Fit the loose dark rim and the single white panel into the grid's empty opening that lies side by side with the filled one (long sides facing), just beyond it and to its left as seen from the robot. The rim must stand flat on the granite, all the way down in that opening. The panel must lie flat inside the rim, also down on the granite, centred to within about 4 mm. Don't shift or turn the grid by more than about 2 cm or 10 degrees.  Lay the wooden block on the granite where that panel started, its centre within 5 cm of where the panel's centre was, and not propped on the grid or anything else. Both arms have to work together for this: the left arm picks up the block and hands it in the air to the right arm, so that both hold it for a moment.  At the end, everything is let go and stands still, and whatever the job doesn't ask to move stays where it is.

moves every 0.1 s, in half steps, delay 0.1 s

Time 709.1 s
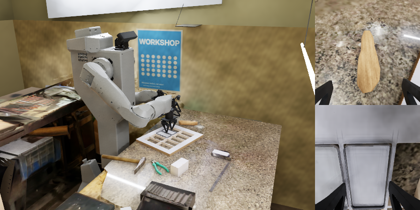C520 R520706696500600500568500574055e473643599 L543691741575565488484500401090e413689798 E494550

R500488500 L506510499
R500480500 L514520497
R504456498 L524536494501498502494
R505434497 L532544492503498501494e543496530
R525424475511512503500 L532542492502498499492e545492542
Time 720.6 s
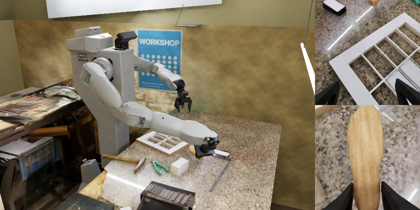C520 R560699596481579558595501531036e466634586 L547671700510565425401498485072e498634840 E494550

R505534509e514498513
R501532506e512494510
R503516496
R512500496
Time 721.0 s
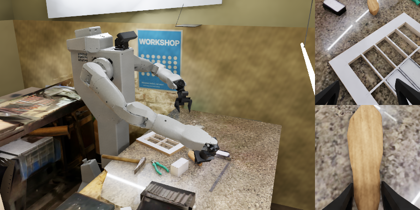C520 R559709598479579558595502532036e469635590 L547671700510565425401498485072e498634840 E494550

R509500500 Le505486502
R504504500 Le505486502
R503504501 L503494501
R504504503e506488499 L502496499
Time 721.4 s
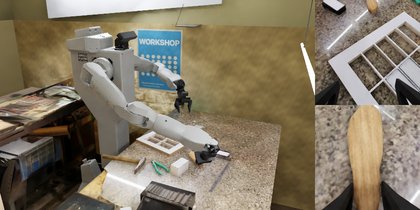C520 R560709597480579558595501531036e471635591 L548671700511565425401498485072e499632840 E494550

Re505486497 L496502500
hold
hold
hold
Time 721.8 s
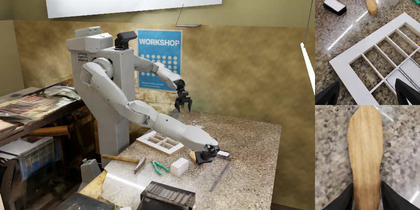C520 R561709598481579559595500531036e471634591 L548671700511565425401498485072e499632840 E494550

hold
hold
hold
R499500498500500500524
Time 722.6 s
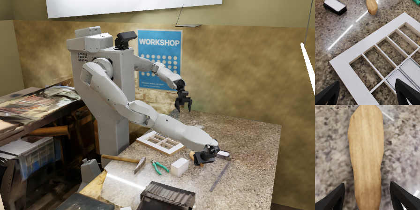C520 R561710597481579558595500531058e471634591 L548671700511565425401498485072e499632840 E494550

R501478497
R503456494
R506434486
R510414481
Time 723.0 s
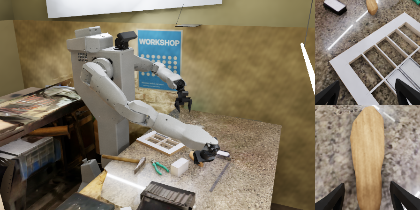C520 R560706597479579558595501532058e471632590 L548671700511565425401498485072e499632840 E494550

R512408480
R509422484
R507438487
R503458494e497466486
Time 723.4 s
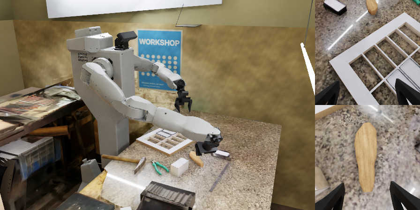C520 R562691594481579558595500531058e470625585 L548671700511565425401498485072e499632840 E494550

R503472496e499472489
R502484495
R504486498
R500492500
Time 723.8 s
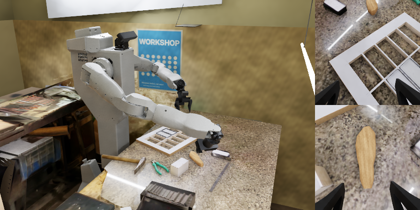C520 R562688593480579558595500531058e469622584 L548671700511565425401498485072e499632840 E494550

R500494500
R500494500
R502494499
R502494499
R503494501
R501496502
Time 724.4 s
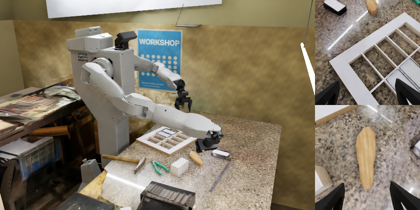C520 R562687593481579558595500531059e469622584 L548671700511565425401498485072e499632840 E494550

hold
hold
hold
hold
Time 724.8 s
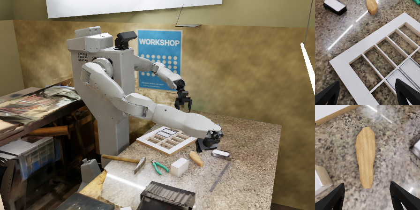C520 R562687593481579558595500531059e469622584 L548671700511565425401498485072e499632840 E494550

hold
hold
hold
hold
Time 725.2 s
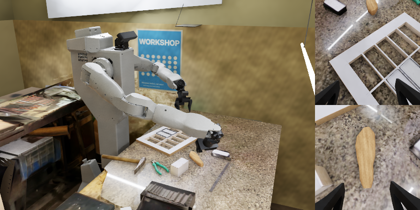C520 R562687593481579558595500531059e469622584 L548671700511565425401498485072e499632840 E494550

hold
hold
hold
hold
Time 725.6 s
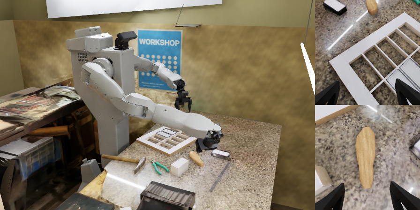C520 R562687593481579558595500531059e469622584 L548671700511565425401498485072e499632840 E494550

done
